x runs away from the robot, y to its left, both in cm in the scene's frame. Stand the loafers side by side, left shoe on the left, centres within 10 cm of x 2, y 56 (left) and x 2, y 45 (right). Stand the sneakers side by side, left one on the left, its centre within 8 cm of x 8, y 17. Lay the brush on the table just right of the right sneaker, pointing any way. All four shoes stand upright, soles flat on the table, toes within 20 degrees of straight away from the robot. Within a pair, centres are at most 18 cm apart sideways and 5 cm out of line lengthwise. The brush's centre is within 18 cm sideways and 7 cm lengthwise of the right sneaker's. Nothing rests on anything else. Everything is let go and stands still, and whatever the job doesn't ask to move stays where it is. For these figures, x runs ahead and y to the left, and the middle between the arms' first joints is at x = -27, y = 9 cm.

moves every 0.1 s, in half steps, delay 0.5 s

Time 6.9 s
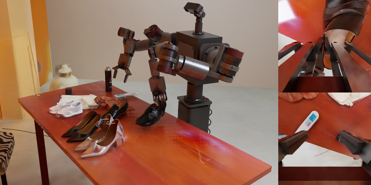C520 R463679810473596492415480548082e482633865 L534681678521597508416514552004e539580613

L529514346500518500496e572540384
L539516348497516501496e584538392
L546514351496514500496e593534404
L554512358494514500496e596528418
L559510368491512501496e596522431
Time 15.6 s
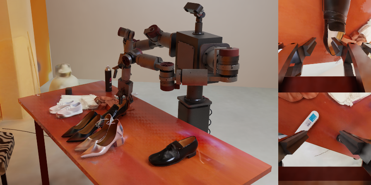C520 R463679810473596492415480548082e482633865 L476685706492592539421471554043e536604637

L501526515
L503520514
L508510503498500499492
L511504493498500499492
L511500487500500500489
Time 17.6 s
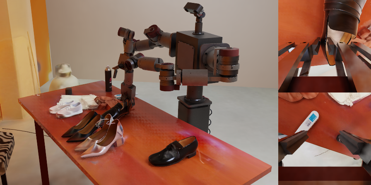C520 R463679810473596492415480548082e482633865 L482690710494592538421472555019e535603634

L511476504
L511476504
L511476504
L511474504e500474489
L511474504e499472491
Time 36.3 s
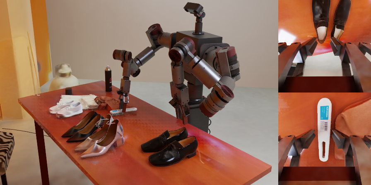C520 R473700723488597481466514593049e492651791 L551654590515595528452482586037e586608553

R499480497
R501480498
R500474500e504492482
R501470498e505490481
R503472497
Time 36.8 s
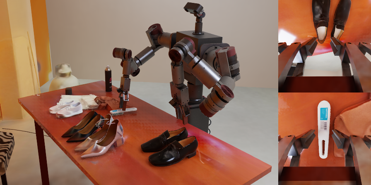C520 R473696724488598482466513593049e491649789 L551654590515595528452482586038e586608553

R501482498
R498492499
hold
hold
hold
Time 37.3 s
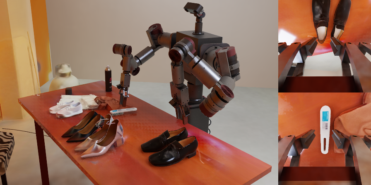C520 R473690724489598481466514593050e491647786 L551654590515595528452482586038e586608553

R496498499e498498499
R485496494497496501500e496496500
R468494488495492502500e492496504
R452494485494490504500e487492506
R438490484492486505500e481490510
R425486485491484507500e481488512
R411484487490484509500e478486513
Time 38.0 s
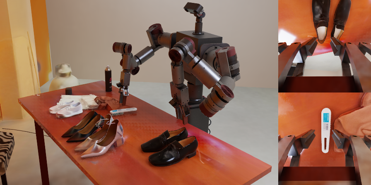C520 R472688722489597479463515592050e489645786 L551654590515595528452482586038e586608553

R402482488490482511500e476484514
R396478492489482513500e475484516
R393476497488482515500e476484519
R390476504489484517500e475484521
R390476511491484520500e477484521
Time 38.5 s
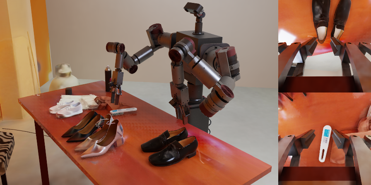C520 R453685718486594470447519583050e485642788 L551654590515595528452482586038e586608553

R397478513492486521500e478484520
R402478517493488519500e480484518
R411478521496488518500e481484517
R424482521496490516500e484486515
R438484518498494512500e489490513
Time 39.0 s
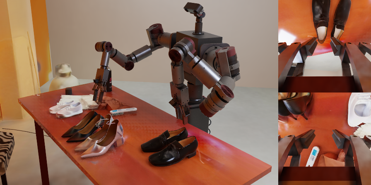C520 R428679717479589459431517571050e480639792 L551654590515595528452482586038e586608553

R454490515498496510500e490492509
R473492509498498506500e495496507
R492498505e499498502
hold
hold
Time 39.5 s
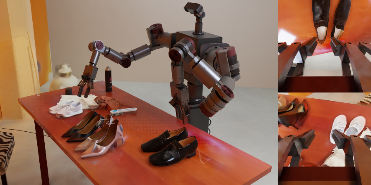C520 R405674721470583452421507562050e476635796 L551654590515595528452482586038e586608553

hold
hold
R499512497500500500488
R497524497500500500488
R497530497500500500492
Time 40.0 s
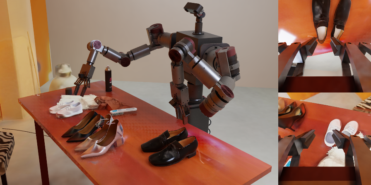C520 R403673722469582451421507561050e475635797 L551654590515595528452482586038e586608553

R499528497
R499526497
R497528497
R498530495
R500528496e514512490
R499528497500502500500e514512490
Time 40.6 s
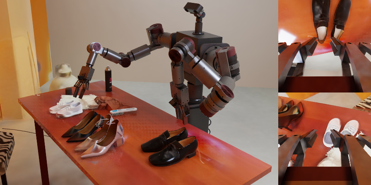C520 R401678723468581452422506562038e476636798 L551654590515595528452482586038e586608553

R501530496
R500530496
R500528496
R499526497
R497528497
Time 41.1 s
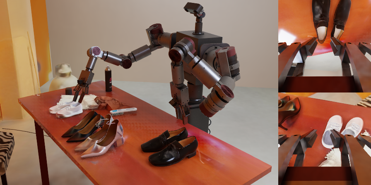C520 R400685721468581452422506562038e478639797 L551654590515595528452482586038e586608553

R497528497
R499528497500502500500
R502516494500502500491
R507506492500500500491
R508500490500500500488
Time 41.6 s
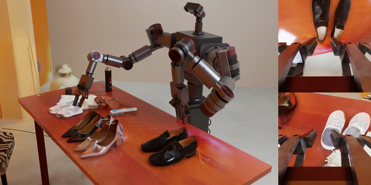C520 R399693721467582452422506563038e479641797 L551654590515595528452482586038e586608553

R507500492500500500493
R504500495500500500473
R501500498500500500476e505500491
R500500500500500500488
R503502499500500500490
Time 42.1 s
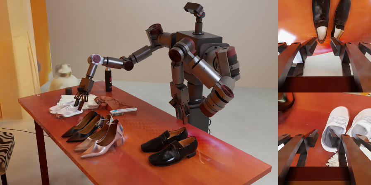C520 R400696719468581452423506563028e480642796 L551654590515595528452482586038e586608553

R503502499500500500490
R500500500500500500490
R504498489
R510496478
R509494480
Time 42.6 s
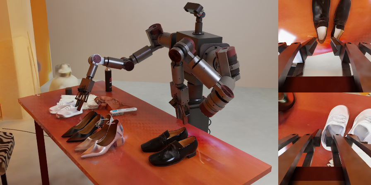C520 R401695719467581452423506563011e481642795 L551654590515595528452482586038e586608553

R509492482
R510488478
R510488478
R506482483
R504476489
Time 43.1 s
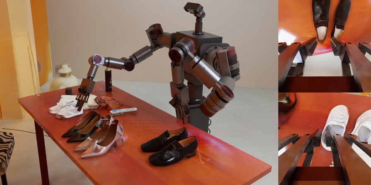C520 R402695716467581452423506563011e482641794 L551654590515595528452482586038e586608553

R504472489
R503476491
R500474494
R501472496
R501470496e502486484
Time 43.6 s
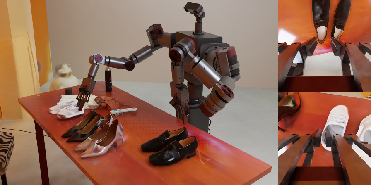C520 R404692712468582452423506563011e482640791 L551654590515595528452482586038e586608553

R499470497e502484482
R501478496
R501478496
R501474498
R498470499
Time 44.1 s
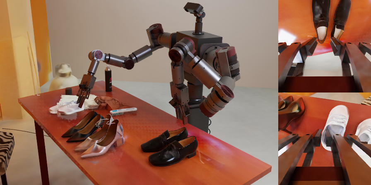C520 R405685711468582453423506563011e481637789 L551654590515595528452482586038e586608553

R498468499
R498476499
R498490499
hold
hold
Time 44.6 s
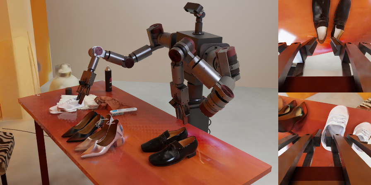C520 R405678710468582452422506563011e481634786 L551654590515595528452482586038e586608553

hold
R504500500500502500490e503502499
R515502501503504499490e507510498
R532506501503508499490e516520497
R550510497504510501490e524534498
R571516492504510501490e532542499
R590516488504510500490e537546499
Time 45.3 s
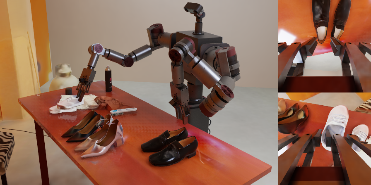C520 R405676710467581452423506563011e481634786 L551654590515595528452482586038e586608553

R609518487503508499490e542546501
R627518485500506500490e547552506
R640520485498506499490e549550507
R645518487496504499490e550546508
R641514492494500498490e548542509
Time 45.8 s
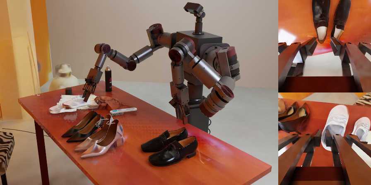C520 R419677709462583458430504572011e487641786 L551654590515595528452482586038e586608553

R635514498494498498490e543536510
R616514502494500498490e535528509
R586510504e528520506
R552506504499498497490e516510502
R522502499e508504501
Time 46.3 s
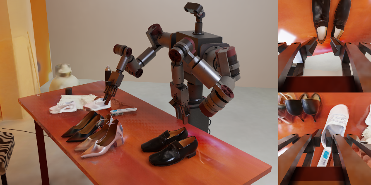C520 R457681706461582458435508576011e499653787 L551654590515595528452482586038e586608553

hold
hold
hold
hold
R513502488e505498491
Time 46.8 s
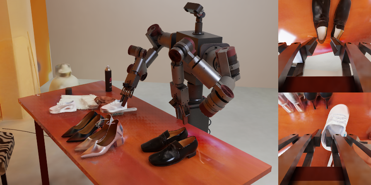C520 R473683706462581456435511575011e505657788 L551654590515595528452482586038e586608553

R547510458500504496490e518490468
R586514427498506493490e533480444
R609512412500506496490e544472431
R609508417500508500490e549468431
R592502434498506506490e546470444
R560496458496502505490e531482467
R526496482e514492486
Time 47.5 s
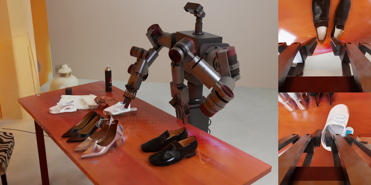C520 R486686696464583457440514578011e510655782 L551654590515595528452482586038e586608553

R506498496
hold
hold
hold
R500510494
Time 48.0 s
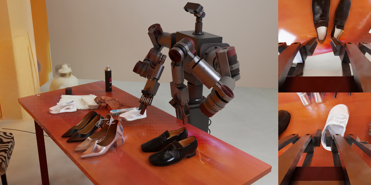C520 R503687684461581457442515580011e517651771 L551654590515595528452482586038e586608553

R503522491
R505526491
R502520494
R501516498
R500518500
R501516503
R501512503e489500502
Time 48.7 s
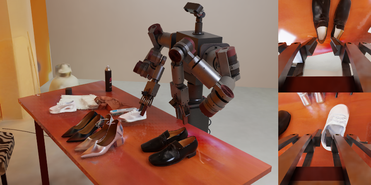C520 R502690683460581457443515581011e518651772 L551654590515595528452482586038e586608553

R500506500502500501522e487496500
R498500499501500503522
R500498500499500502518
hold
hold
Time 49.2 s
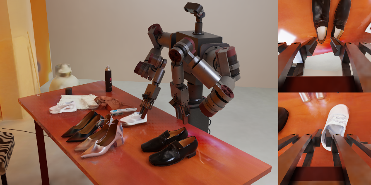C520 R503694683461581457443515581012e518652773 L551654590515595528452482586038e586608553

hold
hold
R499488502
R500478504
R502474505
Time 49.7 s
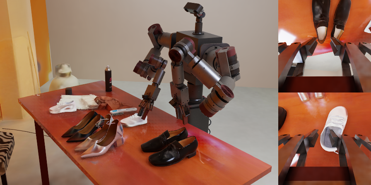C520 R502694683460581457443514581031e517652772 L551654590515595528452482586038e586608553

R500478504
R500476504
R502472505
R503470503
R501478503
R501478503
R502474505
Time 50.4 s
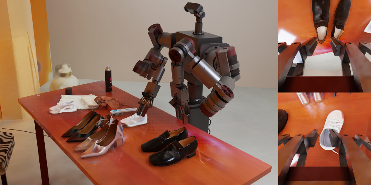C520 R502689685459581458443513581031e516650771 L551654590515595528452482586038e586608553

R502470505
R501476503
R500488500
R500496500
hold
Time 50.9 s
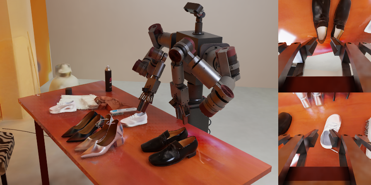C520 R502682686459581458443513581031e516648769 L551654590515595528452482586038e586608553

hold
R489500500e495500502
R454500498503502499500e485498505
R404502499503506497500e471496511
R357504507503510497500e455496518
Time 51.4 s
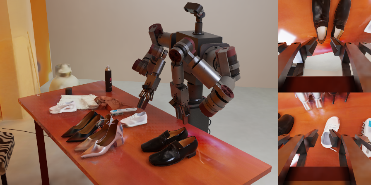C520 R502679686459581458443513581031e514646768 L551654590515595528452482586038e586608553

R320506521504512500500e444494524
R292504539504514500500e436490530
R274504560503514499500e429486536
R267502583502514501500e427484543
R272502604500514500500e430482547
R282502618499514502500e433480550
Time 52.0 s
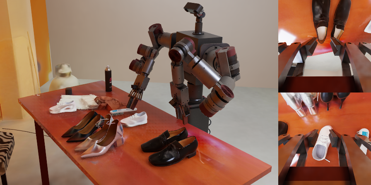C520 R471680688459583462446511584031e505644772 L551654590515595528452482586038e586608553

R307500625499512504500e439480550
R339498620499510504500e449480547
R372496606499508504500e457480542
R408496583499506504500e469484533
R447498551e482492521
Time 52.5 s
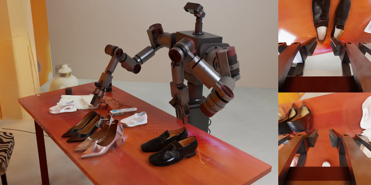C520 R414681711455583467453509588031e489640782 L551654590515595528452482586038e586608553

R479498522e493496508
R495498507
hold
hold
hold
